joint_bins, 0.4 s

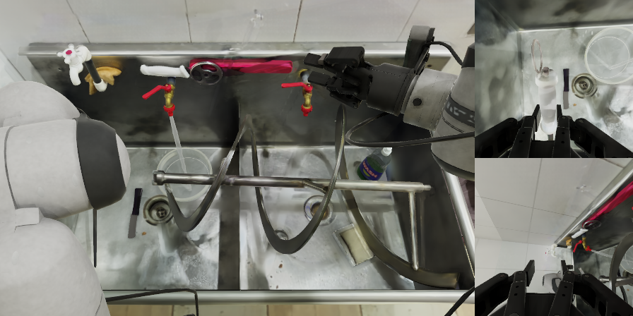R joints -22 -27 3 -146 85 110 -37, 505 -143 782, 56 79 -26, 0 -31 -95, 45. L joints 0 31 20 -129 -28 164 44, 513 431 326, 10 7 -99, -3 -100 -7, 28. Camera 73 3 1250, 47 -1 -88, -1 -100 0

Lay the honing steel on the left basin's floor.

128 128 128 128 128 128 128 130 133 157 126 152 129 121 123 0
